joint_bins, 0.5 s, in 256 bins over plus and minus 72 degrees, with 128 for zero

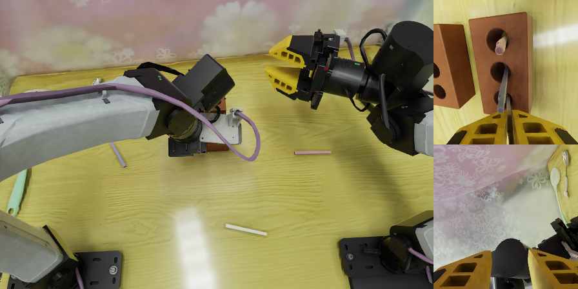R joints 19 75 31 41 -50 104, 287 -74 244, 36 93 -4, -27 7 -96, 30. L joints -49 94 60 -39 -9 45, 247 66 74, 31 -12 -94, -95 2 -32, 4. Camera -44 45 634, 43 -4 -90, -5 -100 2

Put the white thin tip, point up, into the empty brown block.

128 128 128 128 128 128 80 127 111 122 128 128 128 0
